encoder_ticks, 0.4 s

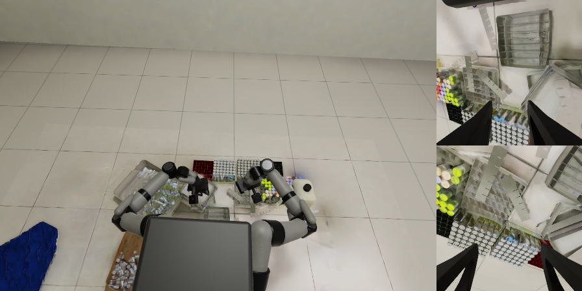R joints -33 46 -29 -109 -53 -84 -75, 415 -157 266, 15 1 -99, -45 89 -6, 65. L joints -29 47 -35 -109 -25 -59 -76, 363 59 270, -15 -42 -90, 1 90 -43, 37. Camera -159 -18 1471, 57 2 -82, 5 -100 2
1677,2573,1714,803,1443,1095,1189,65,1721,2588,1653,805,1761,1379,1188,37

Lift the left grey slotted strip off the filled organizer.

1671,2495,1650,847,899,1033,1698,58,1774,2475,1673,905,1723,1316,1240,24
